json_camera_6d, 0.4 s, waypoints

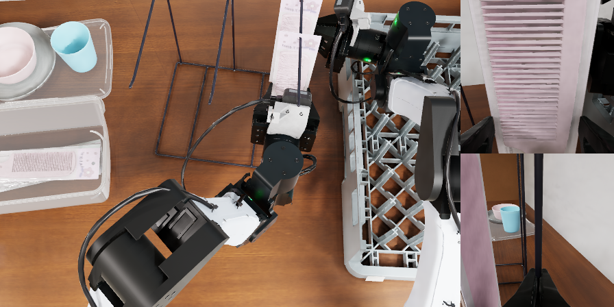R 121 -220 859, -95 -28 11, 30 -90 32, 4. L 99 -102 834, 17 -90 41, 99 16 -7, 60. Camera 892, 0 -37 -93
{"right": {"position": [0.121, -0.220, 0.859], "rotation": [-0.009, -0.338, -0.941, 0.304, -0.897, 0.320], "gripper": 0.004}, "left": {"position": [0.099, -0.102, 0.834], "rotation": [0.004, -0.417, -0.909, 0.986, 0.156, -0.067], "gripper": 0.060}}

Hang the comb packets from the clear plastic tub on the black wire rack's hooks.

{"right": {"position": [0.121, -0.220, 0.859], "rotation": [-0.010, -0.337, -0.941, 0.304, -0.898, 0.318], "gripper": 0.000}, "left": {"position": [0.102, -0.125, 0.846], "rotation": [0.011, -0.418, -0.908, 0.984, 0.167, -0.065], "gripper": 0.019}}
